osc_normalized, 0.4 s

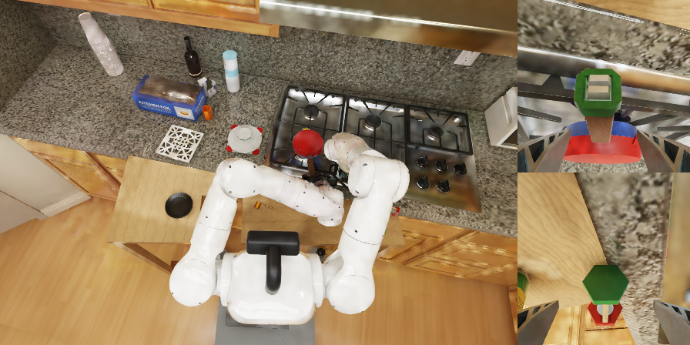R 352 -410 57, -27 -58 -77, 91 -41 0, 72. L 435 -167 79, 74 6 -67, -7 100 0, 49. Camera -111 20 1102, 47 3 -88, 3 -100 -1

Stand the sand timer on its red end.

[-0.044, -0.112, -0.142, 0.000, 0.001, -0.001, -0.65, 0.000, 0.000, 0.000, 0.000, 0.000, 0.000, -0.15]
